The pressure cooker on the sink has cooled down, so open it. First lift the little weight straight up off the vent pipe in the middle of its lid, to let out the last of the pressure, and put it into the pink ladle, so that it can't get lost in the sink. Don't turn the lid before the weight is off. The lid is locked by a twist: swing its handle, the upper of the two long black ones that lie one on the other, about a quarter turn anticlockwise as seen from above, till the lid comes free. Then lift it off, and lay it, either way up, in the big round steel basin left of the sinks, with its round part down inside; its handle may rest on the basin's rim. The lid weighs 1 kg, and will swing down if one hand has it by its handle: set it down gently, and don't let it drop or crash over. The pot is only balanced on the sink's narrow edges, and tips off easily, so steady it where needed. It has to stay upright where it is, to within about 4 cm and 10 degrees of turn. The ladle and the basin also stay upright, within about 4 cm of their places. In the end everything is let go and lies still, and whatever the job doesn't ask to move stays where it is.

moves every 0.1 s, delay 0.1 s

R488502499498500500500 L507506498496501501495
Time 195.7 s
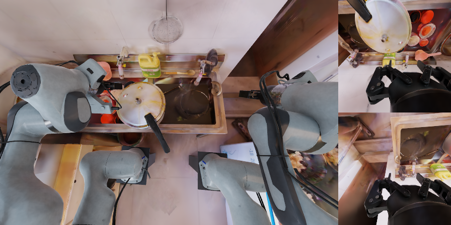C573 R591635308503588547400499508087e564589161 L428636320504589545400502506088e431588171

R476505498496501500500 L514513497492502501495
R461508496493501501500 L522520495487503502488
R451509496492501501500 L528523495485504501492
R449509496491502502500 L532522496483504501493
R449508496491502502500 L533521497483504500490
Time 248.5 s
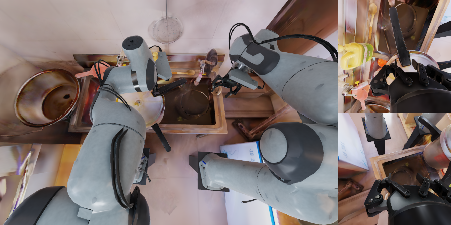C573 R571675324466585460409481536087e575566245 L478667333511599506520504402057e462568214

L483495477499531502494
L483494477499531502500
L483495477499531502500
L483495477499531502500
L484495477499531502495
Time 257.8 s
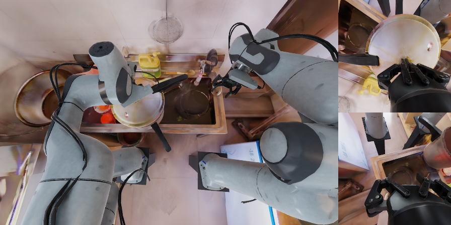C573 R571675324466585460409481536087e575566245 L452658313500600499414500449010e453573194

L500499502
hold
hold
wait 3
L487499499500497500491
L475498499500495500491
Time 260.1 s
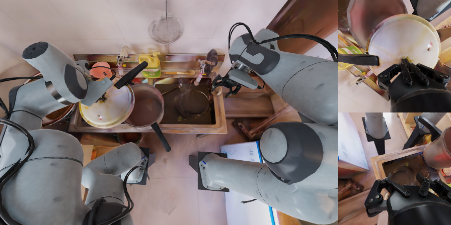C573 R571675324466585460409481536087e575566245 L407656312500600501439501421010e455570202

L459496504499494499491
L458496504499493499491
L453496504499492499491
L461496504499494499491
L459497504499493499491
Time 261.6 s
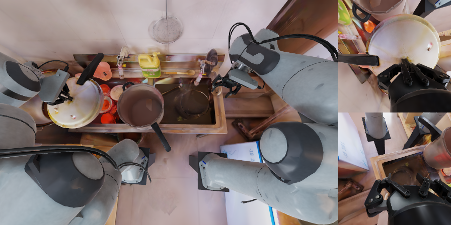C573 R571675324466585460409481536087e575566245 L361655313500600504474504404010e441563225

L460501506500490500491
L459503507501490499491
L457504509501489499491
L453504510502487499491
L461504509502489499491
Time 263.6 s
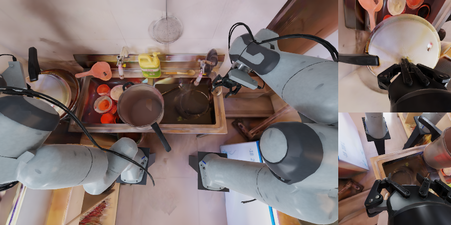C573 R571675324466585460409481536087e575566245 L303663324489598515535518408010e408570252

L463512515506488499491
L462516516506488499491e473521523
L461520518506487499491e472523525
L457523520506486499491
L465520519505489499491
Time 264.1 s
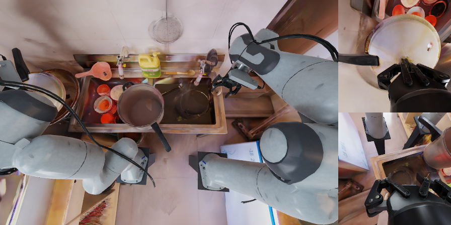C573 R571675324466585460409481536087e575566245 L291667327486597518548523416010e401575257

L465525520505490500491
L466528521505489500491
L463532522505488501491
L470527519505490500491
L471531519504491500491
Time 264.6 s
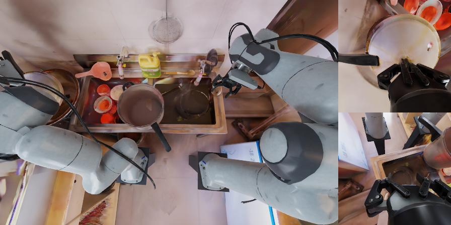C573 R571675324466585460409481536087e575566245 L280675333482596520559527424010e393583265

L471534519504491500491
L469538520505490501491
L474533517504492500491
L476538515504493500491
L477542514504493500491
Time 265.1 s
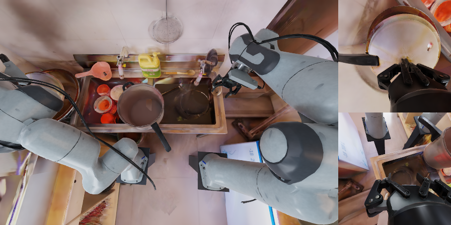C573 R571675324466585460409481536087e575566245 L271685340478595520566530431010e386593271

L476546514504492500491
L480540510504494500491
L483544508503495500491
L486546506503496500491
L487549505503496500491
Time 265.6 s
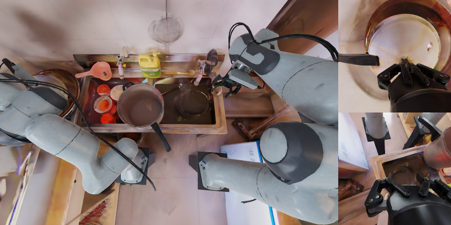C573 R571675324466585460409481536087e575566245 L266698344475595520569532436010e381603276

L490543503503496499491
L492541502503497499491
L494536501503497499491
L495532500503498499491
L497528499503498498491
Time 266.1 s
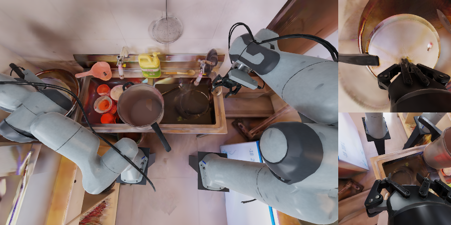C573 R571675324466585460409481536087e575566245 L263712345473594520571533437010e378612278

L498525499503498498491
L498522499503498498491
L498520499504498498491
L498520499504498498491
L499520498504499498491
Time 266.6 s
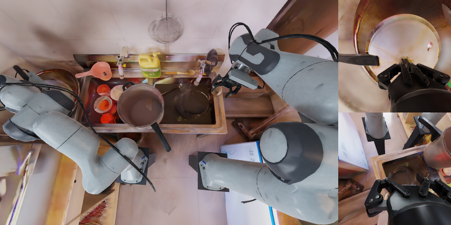C573 R571675324466585460409481536087e575566245 L263717346473594519571533437010e377615279

L499520497503499498491
L499518497503499498491
L499515497503499498491
L498512497504499498491
L499511497504499498491
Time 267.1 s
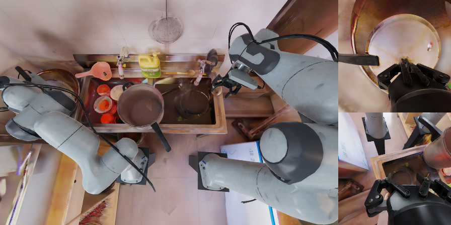C573 R571675324466585460409481536087e575566245 L263720346473594519571533437010e376617280

L499510497504499498491
L499509496503499498491
L499507496
L499504498
L500500501
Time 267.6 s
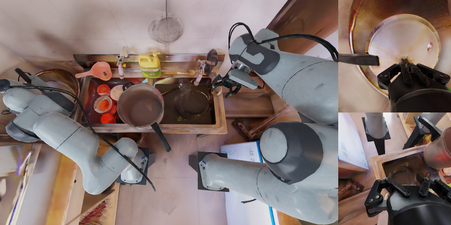C573 R571675324466585460409481536087e575566245 L263723345475594522573533440010e375618279

L501498503
L501498503
L501499501
hold
L501500498
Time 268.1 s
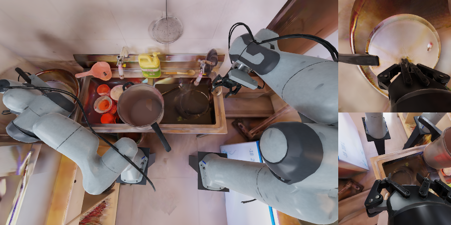C573 R571675324466585460409481536087e575566245 L262722345475594523572534439010e374619279

L501500498
L500503499
L499506499
L498507500
L497509501
L495509502
L494509502
L494509502
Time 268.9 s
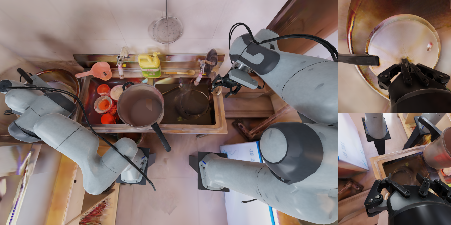C573 R571675324466585460409481536087e575566245 L263725346475594522572533439010e374620279

L493509501
L493508501
L494509500
L495509500
L496508499
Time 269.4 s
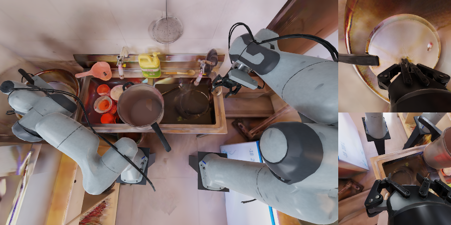C573 R571675324466585460409481536087e575566245 L261728346475594522572534439010e373623279

L497509499
L497509499
L497508500
L497509500
L497509500
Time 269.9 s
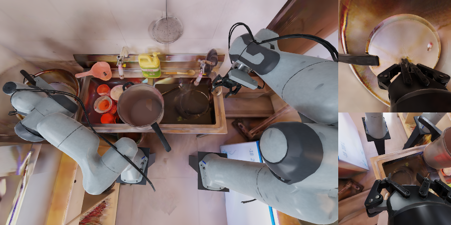C573 R571675324466585460409481536087e575566245 L261731346475594522572533439010e373626280

L497508500
L497509500
L497512499
L498513499
L498516499
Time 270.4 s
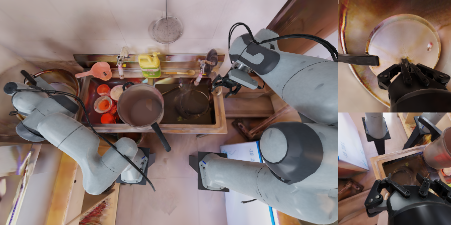C573 R571675324466585460409481536087e575566245 L261731346475594522572533439010e372627280

L498519499
L499520499
L500500500
hold
hold
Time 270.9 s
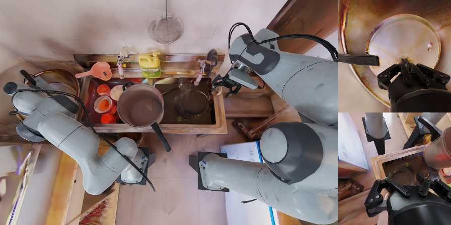C573 R571675324466585460409481536087e575566245 L261731347475594522572534439010e372627280

hold
L500500500500500500521
L500500500500500500521
L500500500500500500520
L503505498499500499512
L506510496
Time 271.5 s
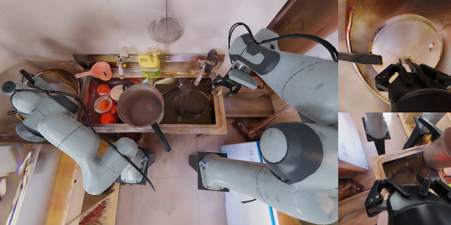C573 R571675324466585460409481536087e575566245 L259729348473593523571536439029e372627280

L507512495
L507512495
L506511496
L504508497
L502505499
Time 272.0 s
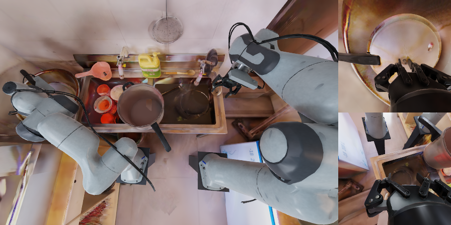C573 R571675324466585460409481536087e575566245 L260731347474594523572534439030e372627280

L501502500
hold
L503487497500500500513
L506475494500500500513
L511454490500500500529
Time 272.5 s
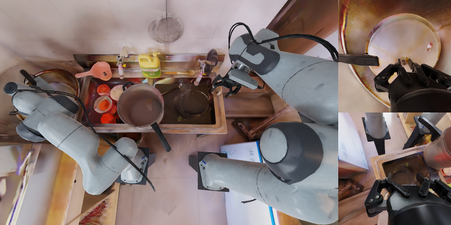C573 R571675324466585460409481536087e575566245 L261731347474594523572534439041e373624279

L516436486500500500520
L521422483499500499532
L526415481499501499525
L529414478498501498529
L530416477498500498520
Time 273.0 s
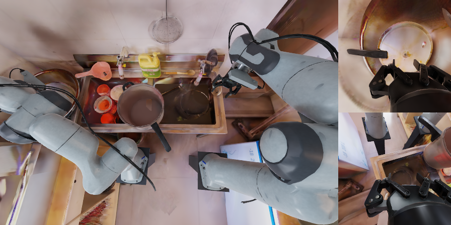C573 R571675324466585460409481536087e575566245 L262709345473593524571536440071e377611277

L525442480498500498512
L520467484
L514489489
L509501492
L506503494
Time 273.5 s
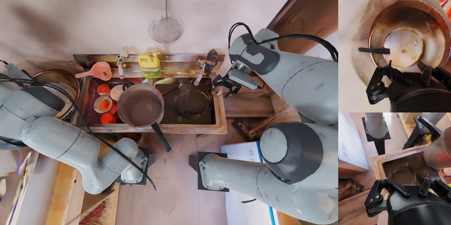C573 R571675324466585460409481536087e575566245 L268691341475594523571534439087e384596272

L503499496
L501496497
L500494498
L500495499
L500497500
